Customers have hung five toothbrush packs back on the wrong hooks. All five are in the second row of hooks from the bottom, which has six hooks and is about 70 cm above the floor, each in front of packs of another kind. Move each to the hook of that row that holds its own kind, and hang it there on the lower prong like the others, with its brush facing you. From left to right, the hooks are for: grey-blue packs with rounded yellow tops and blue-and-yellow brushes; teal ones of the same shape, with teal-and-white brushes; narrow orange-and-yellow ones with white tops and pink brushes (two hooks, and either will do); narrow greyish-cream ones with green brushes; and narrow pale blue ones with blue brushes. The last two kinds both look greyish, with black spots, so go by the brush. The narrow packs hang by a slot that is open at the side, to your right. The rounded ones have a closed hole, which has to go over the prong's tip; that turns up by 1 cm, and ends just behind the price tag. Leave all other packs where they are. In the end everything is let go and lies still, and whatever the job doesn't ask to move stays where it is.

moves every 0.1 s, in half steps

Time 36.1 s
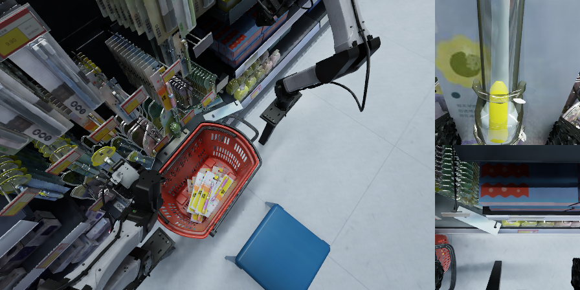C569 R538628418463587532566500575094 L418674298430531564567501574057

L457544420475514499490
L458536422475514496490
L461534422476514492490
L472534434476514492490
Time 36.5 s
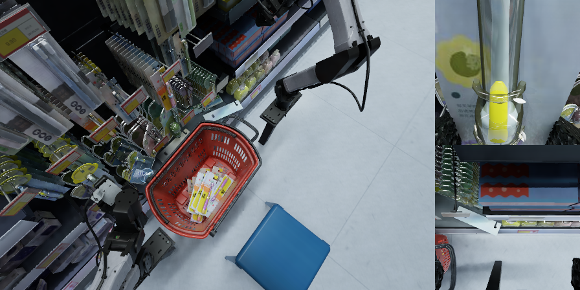C569 R538628418463587532566500575094 L408673285430533563567498575057

L476530435476512489490
L478526434475510487490
L476520432477506486490
L482518438480504483490
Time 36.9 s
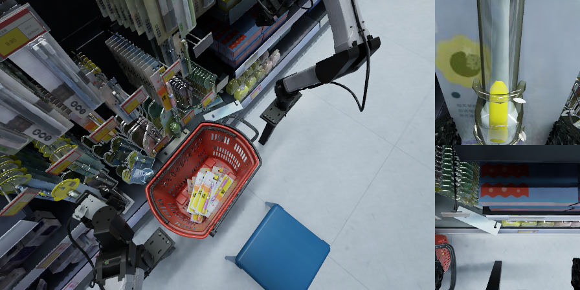C569 R538628418463587532566500575094 L401673275428536560563497578057

L490510453485506484490
L495510462488506484490
L507506480492510488490
L512502492496510490490
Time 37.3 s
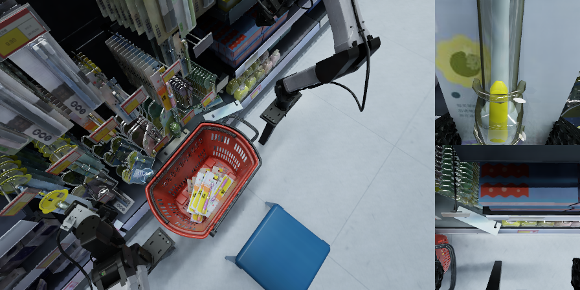C569 R538628418463587532566500575094 L396675267427545552558498582057

L512498495500508492490
L500484503507506499490
L490470512514506506490
L488462522515508511490
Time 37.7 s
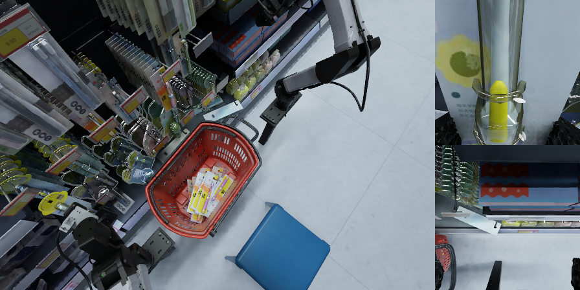C569 R538628418463587532566500575094 L395675265428546552557497582057

L485458528518510514490
L492466524514510512490
L496474520511508509490
L502482517508508506490
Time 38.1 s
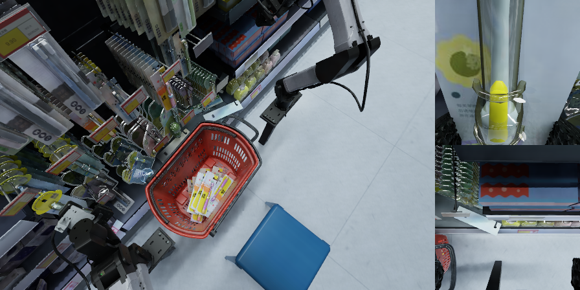C569 R538628418463587532566500575094 L393672267426541554557496582057

L502488514507508505490
L504490513506508503490
L504492513504508504490
L505492512504508504490
